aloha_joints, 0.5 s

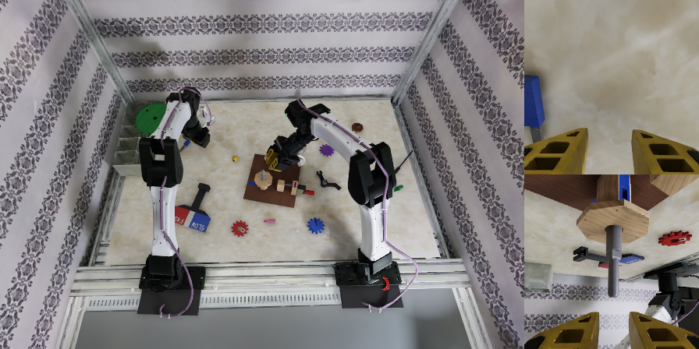R joints 27 120 103 -67 -45 97, 328 -10 146, -25 68 -69, -94 -35 -1, 18. L joints -2 140 126 -71 2 24, 493 258 50, 9 -3 -100, -48 -87 -2, 27. Camera -177 22 957, 50 0 -87, -2 -100 -1
[-0.041, 2.442, 2.199, -1.237, 0.031, 0.417, 0.29, 0.468, 2.095, 1.796, -1.165, -0.794, 1.698, 0.19]

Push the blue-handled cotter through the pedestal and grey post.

[0.016, 2.307, 1.940, -0.872, 0.026, 0.551, 0.30, 0.468, 2.095, 1.796, -1.165, -0.794, 1.698, 0.18]
